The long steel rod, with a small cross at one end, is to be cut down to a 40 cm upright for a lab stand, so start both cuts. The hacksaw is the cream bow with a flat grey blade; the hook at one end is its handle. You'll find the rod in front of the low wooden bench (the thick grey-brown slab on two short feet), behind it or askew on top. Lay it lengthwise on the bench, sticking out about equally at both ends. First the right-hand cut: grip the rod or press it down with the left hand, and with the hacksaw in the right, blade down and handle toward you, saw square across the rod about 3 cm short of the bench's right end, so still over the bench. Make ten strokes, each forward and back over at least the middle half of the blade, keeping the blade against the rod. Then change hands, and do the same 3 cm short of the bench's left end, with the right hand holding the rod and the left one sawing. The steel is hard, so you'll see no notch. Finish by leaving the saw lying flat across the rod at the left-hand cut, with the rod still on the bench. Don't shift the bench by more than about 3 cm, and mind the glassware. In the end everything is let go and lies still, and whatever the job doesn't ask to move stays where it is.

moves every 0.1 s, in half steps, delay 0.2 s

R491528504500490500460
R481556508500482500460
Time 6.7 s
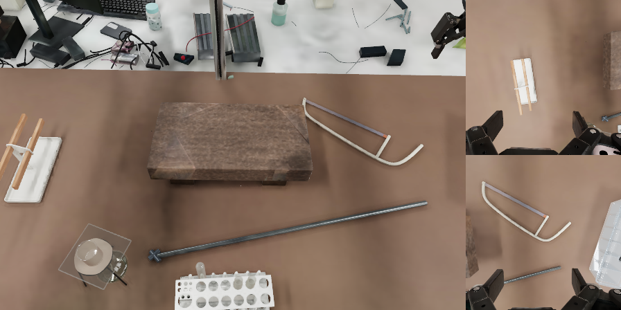C556 R635633406502600500600498494088e626574288 L375619400505600499599495486088e364571284

R470592513500474500460
R469604515500468500461
R465616516500462502471
R463622518502460502482
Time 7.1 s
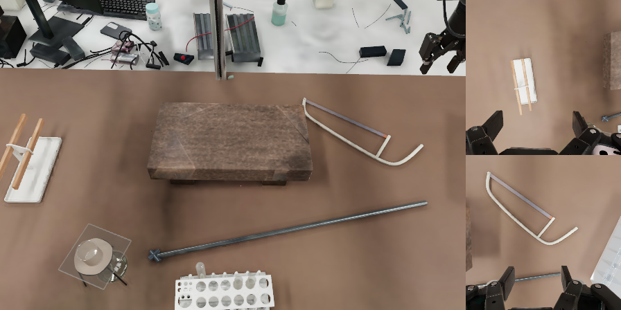C556 R630649408501600499599499513054e625575289 L375619400505600499599495486088e364571284

R461624519502462502492
R461622517500462500500
R461622517500460500500
R462624521500460502500
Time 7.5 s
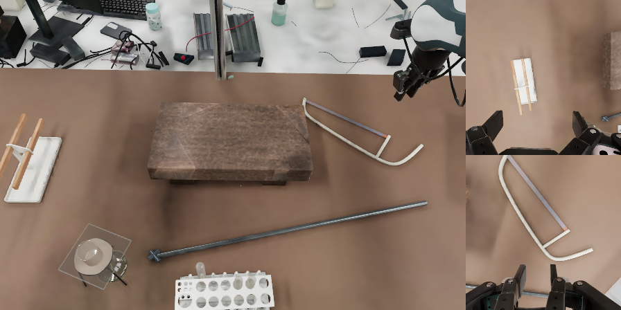C556 R621675412501600500591500541036e623578296 L375619400505600499599495486088e364571284

R463622518500462502500
R463618518500462502500
R467608518502468502500
R473598516502474500500
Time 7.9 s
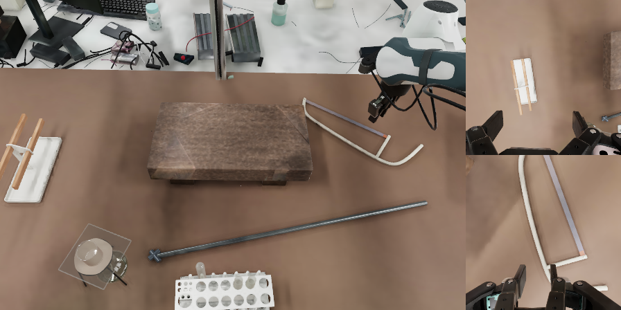C556 R613701415500600499575501566036e622586305 L375619400505600499599495486088e364571284

R482584512500480500500
R486574509500484500500
R493558508500492500500
R499548504
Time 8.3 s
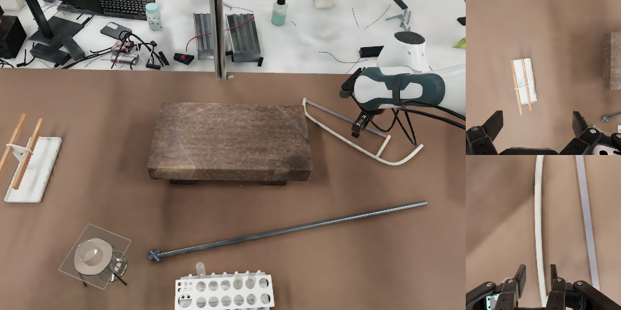C556 R608720417500600499564501577036e620594313 L375619400505600499599495486088e364571284

R501524504
R501506504
R500496502
R500496500
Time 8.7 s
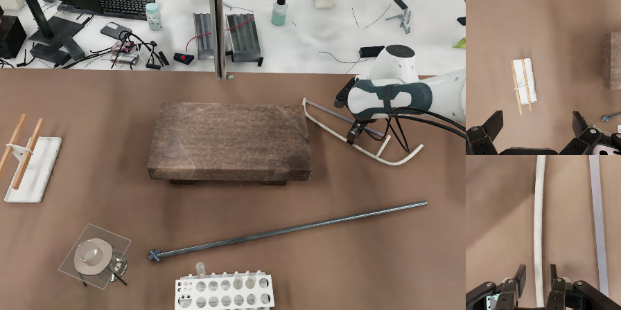C556 R608726417500600500563501577036e620598316 L375619400505600499599495486088e364571284

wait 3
R500506498
R500512498
R500512500
R498514502
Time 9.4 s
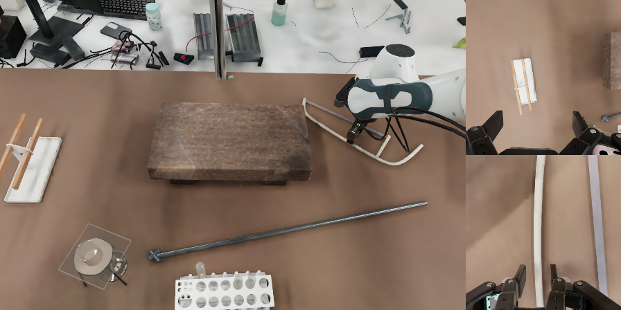C556 R608727417500600499563501577036e620598316 L375619400505600499599495486088e364571284

R498512502
R498512502
R498514502
R498514502500498500500
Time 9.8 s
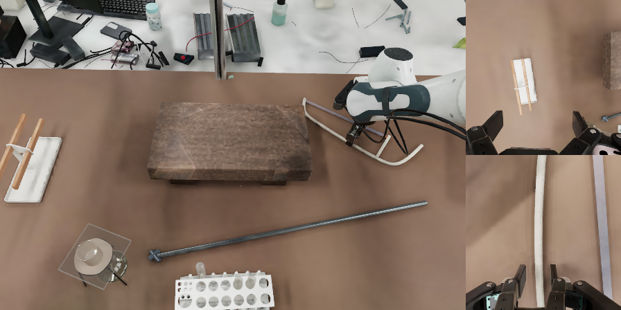C556 R608729417500600499563501577036e620599317 L375619400505600499599495486088e364571284

R498514502
R499510504
R501506504
R500506502
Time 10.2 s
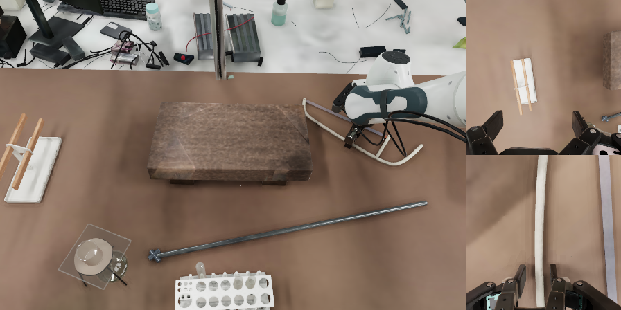C556 R608732417500600499563501578036e620600318 L375619400505600499599495486088e364571284

R500508502
R500510502
R500510502
R500508502
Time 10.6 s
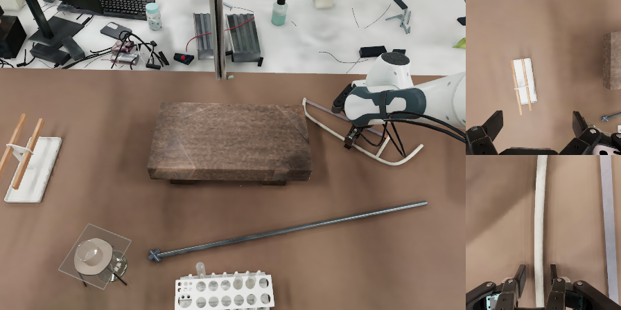C556 R608733417500600499563501578036e620601318 L375619400505600499599495486088e364571284

R501508504
R501508504
R501510504
R500508502
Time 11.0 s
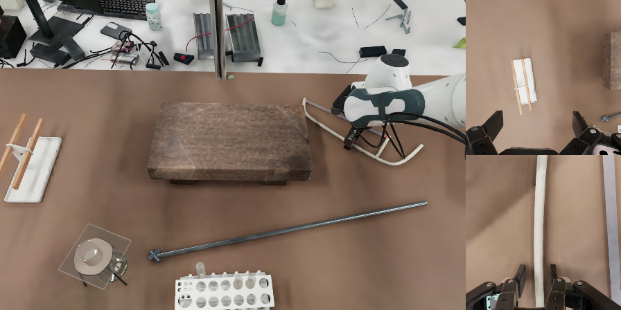C556 R608734417500600499563501578036e620601319 L375619400505600499599495486088e364571284

R500500500
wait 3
R500500500500500500464
R500498500500500500464
R500498500500500500467
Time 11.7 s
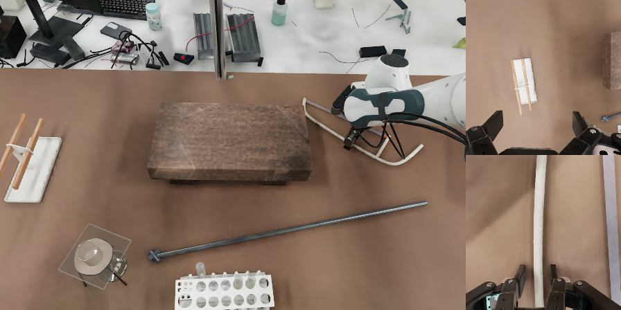C556 R608734417500600499563501578033e620601319 L375619400505600499599495486088e364571284

R500500498500500500477
R500500498500500500487
R500500498500500500488
R500500500500500500488
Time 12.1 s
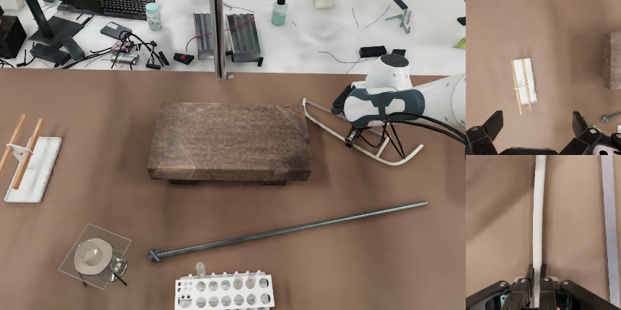C556 R608734417500600499563501578012e620601319 L375619400505600499599495486088e364571285

hold
R500474500 L520504500499498494460
R500446500 L539508500497498488460
R500404502 L557514500496498482460
R498384502 L562514501498496482463
R500376500 L574516502497496478473
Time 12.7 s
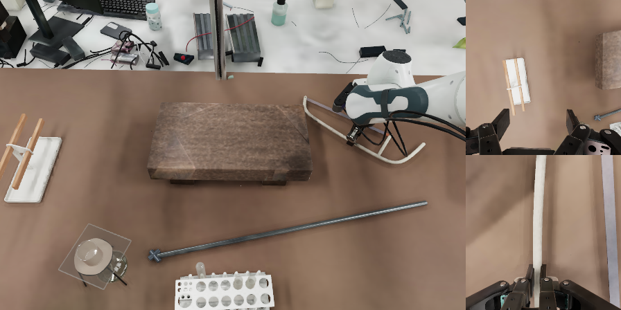C556 R608725417500600499563500578012e620597315 L382621400512599497598488487064e364571285

R500374500 L582518500497496476483
R494368499498502502490 L588520501496496472493
R484368500495504507490 L588520501496494472500
R457378493491508514490 L590518500496494472500
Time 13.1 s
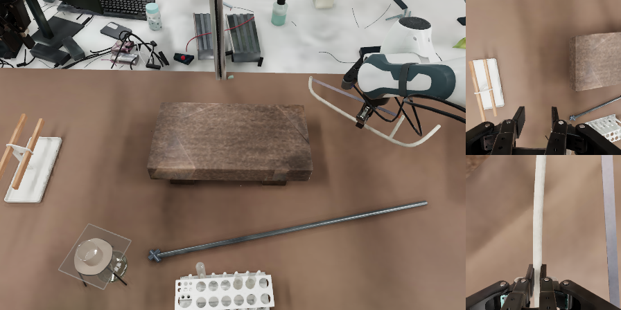C556 R607699416500600499563501578012e621588307 L398624400529596495595471490037e365571286

R442388488488512521490 L590518500496496472500
R414408480484518530490 L590520500496496472500
R400424475481522535490 L588520501494496473500
R390446473480522539490 L590518500496494474500
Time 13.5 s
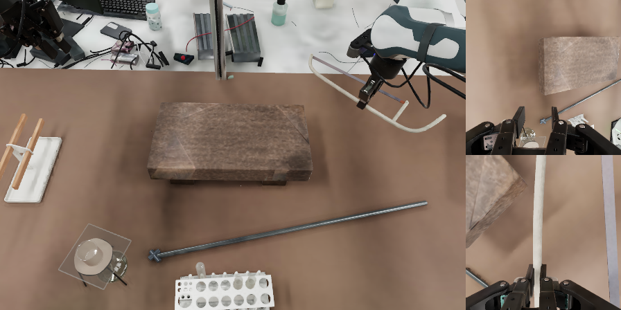C556 R595677413485598492569517571012e621584303 L417628400548588493587452495037e366572287

R388456474480522539490 L590518500496494472500
R386462474478524540490 L590520500496494472500
R385460472478524540490 L588520501496496472500
R383460473480524541490 L589518503496496472500
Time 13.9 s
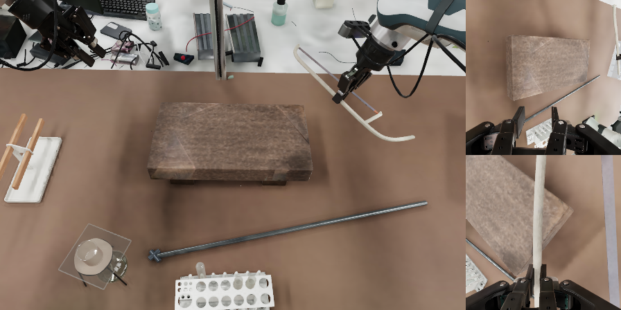C556 R572669407456588482570547554012e622583303 L436632399564576491576436500037e367573289

R385458472480524541490 L590516500496496472500
R387458472480524539490 L588518501496494472500
R387456472479524542490 L589518503496494474500
R385456472480524541490 L586518501496496474500
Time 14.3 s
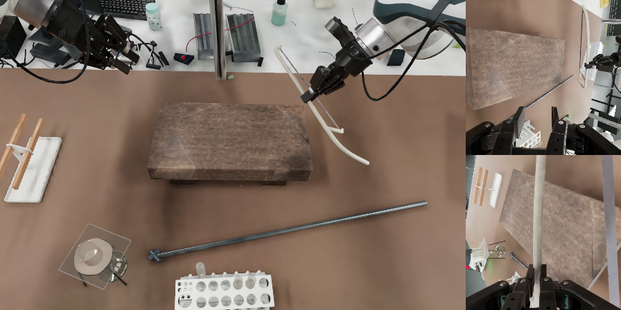C556 R548662400430568479561573533012e621583302 L454636400578562491562422505037e369575292

R387458472480526541490 L582514502496496474500
R388458474480524539490 L572514502497496476500
R390458473480524539490 L568514501497496478500
R401460479484522536490 L564510500498496482500
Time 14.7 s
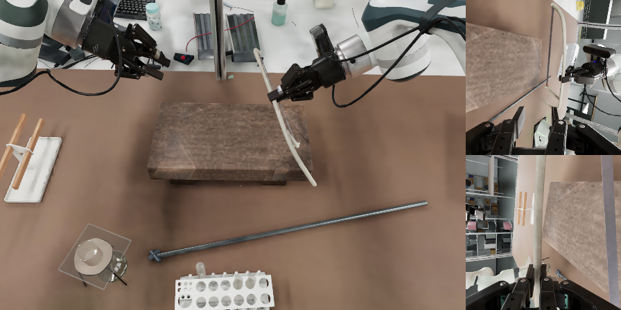C556 R524655394411542485541591510012e619581299 L471639400588547492547412509037e371577297

R410462481485520534490 L558510503498496484500
R424464482486518530490 L550508503499496486500
R432466489489516525490 L544508503499498486500
R445472492492512520490 L535508502498498492500
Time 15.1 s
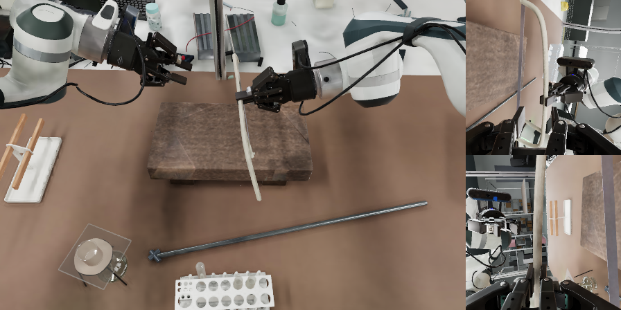C556 R505649389402518494519598494012e616580298 L483642400593536493536408512037e373580301

R454472494492510518490 L531506501499498494500
R478482501496506511490 L519500502
R495490503 L506500501
R501488506
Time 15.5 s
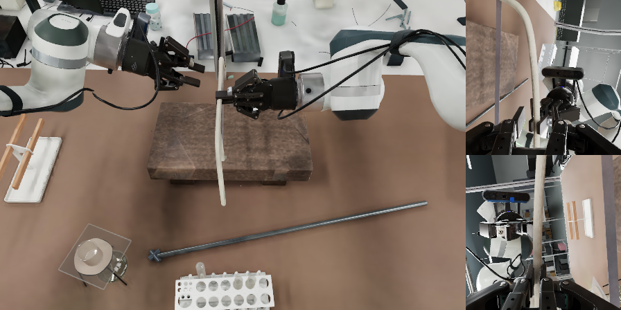C556 R496646387400508500508599488012e615580298 L489643399595531494532406513037e375582304

R499486504
R498486502
R498486502
R498490502
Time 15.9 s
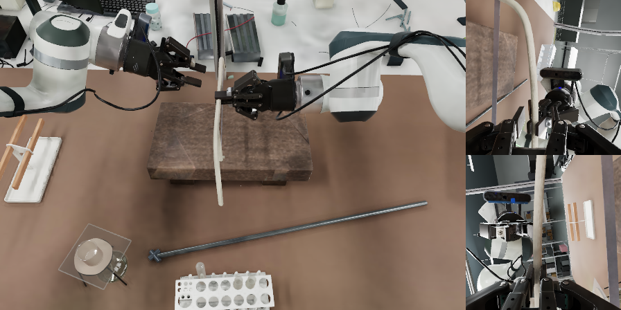C556 R496646387400508500508599488012e615580298 L489643400595531494532406513037e375583304

R500496502
hold
hold
hold
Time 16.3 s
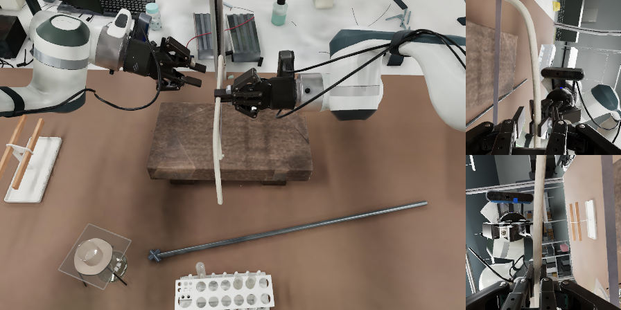C556 R496645387400507500507599488012e615580298 L489643400595531494532406513037e375583304

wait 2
L516508498
L532516497498500502500
L549522499
L552520503
L540516503
L530514504
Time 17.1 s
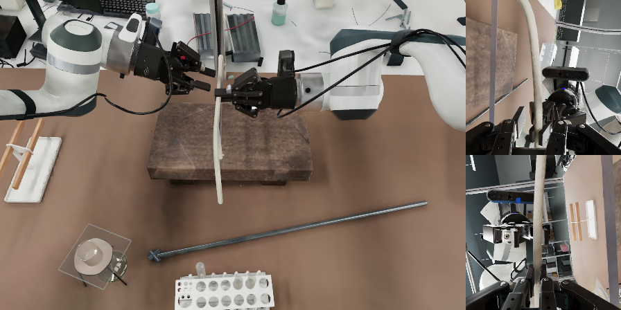C556 R496645387400507500507599488012e615580298 L497646399595532494532406514037e378585306

L515508503500498500462
L507504503500498500462
L502502502500498500465
L502500502500500500475
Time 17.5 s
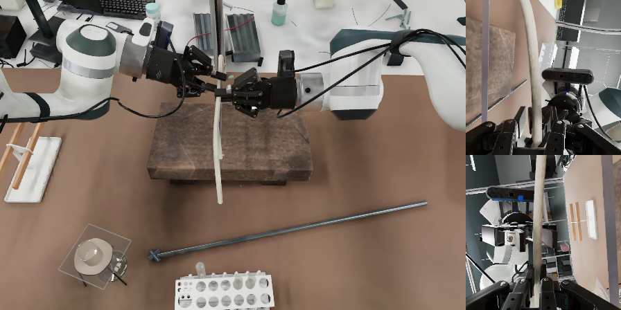C556 R496645387400507500507599488012e615580298 L501648399595532494532406514024e380587307

L502500502500500500486
L502500502500500500489
L502500502500500500489
L502500502500500500489
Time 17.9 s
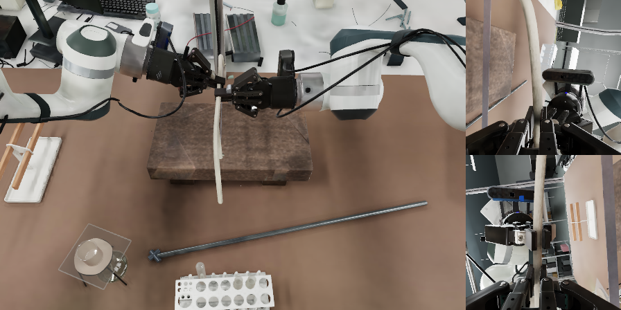C556 R496645388400507500507599488012e615580298 L501648399595532494532406514011e380587308

R500500498500500500530
R500500498500500500530
R500500498500500500530
R502504502500500498520 L500496502
R516504500500500498510 L498494500
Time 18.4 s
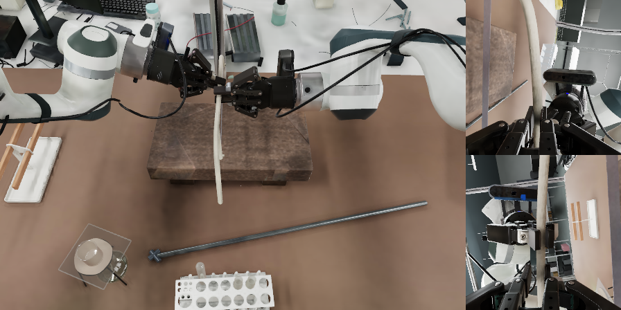C556 R496644387400506500506599488031e615580298 L501649399595532494532406514011e380587308

R531502499
R551498499
R561496497
R571498488506496501500
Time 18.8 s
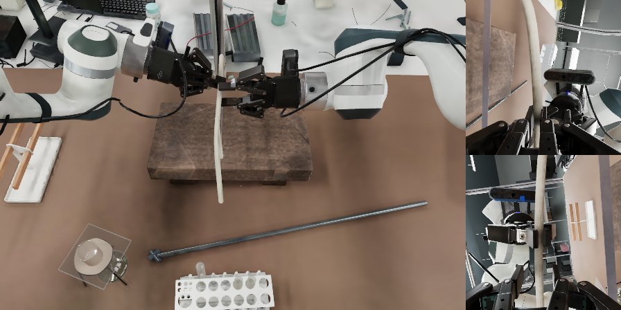C556 R501644388400507500507599488042e616579296 L501648399595532494532406514011e380587308

R576500481513494501500
R544510457532482505500
R507518437550472505500
R480526427559466505500
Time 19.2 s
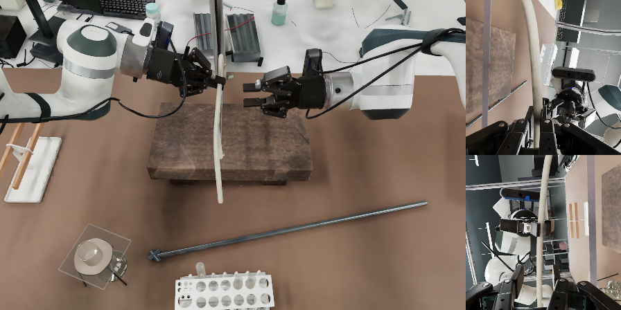C556 R515644384400506496506600501042e619577293 L501648399595532494532406514011e380587308

R485526432561468505500
R491520432561468507500
R489524433561468505500
R485524432561468505500
